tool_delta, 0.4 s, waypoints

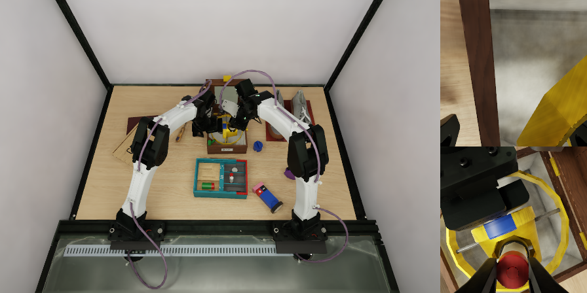R 60 826 597, -37 89 26, 36 -12 92, 25. L -32 918 605, 31 95 9, 95 -31 0, 89. Camera 961, 1 86 50, 100 -1 0

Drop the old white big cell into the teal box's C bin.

R508500477498502500475 L500500500500500500501
